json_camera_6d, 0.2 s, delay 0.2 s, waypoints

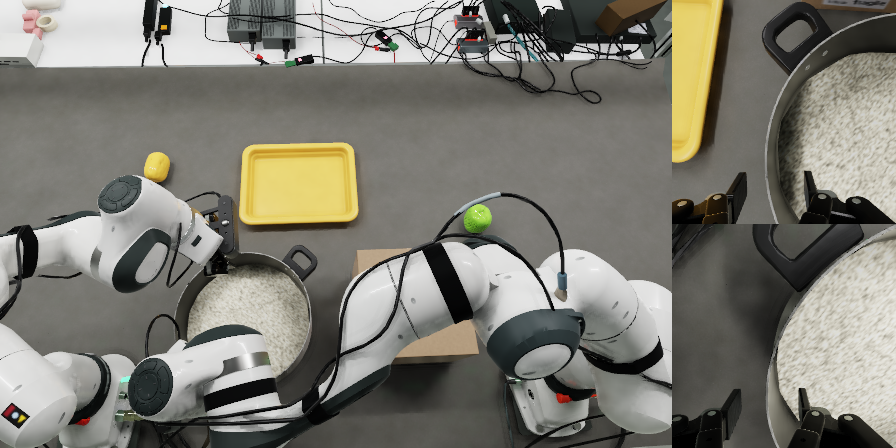R -193 337 829, 12 38 92, -14 -91 39, 52. L -247 72 928, 23 34 91, 15 91 -38, 52. Camera 1052, 2 -40 -92
{"right": {"position": [-0.193, 0.337, 0.829], "rotation": [-0.982, 0.179, 0.055, -0.144, -0.909, 0.391], "gripper": 0.052}, "left": {"position": [-0.247, 0.072, 0.928], "rotation": [0.962, -0.226, -0.156, 0.153, 0.912, -0.381], "gripper": 0.052}}

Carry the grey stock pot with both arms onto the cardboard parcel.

{"right": {"position": [-0.190, 0.350, 0.860], "rotation": [-0.985, 0.171, 0.032, -0.145, -0.908, 0.392], "gripper": 0.051}, "left": {"position": [-0.234, 0.080, 0.973], "rotation": [0.964, -0.220, -0.149, 0.147, 0.908, -0.392], "gripper": 0.052}}
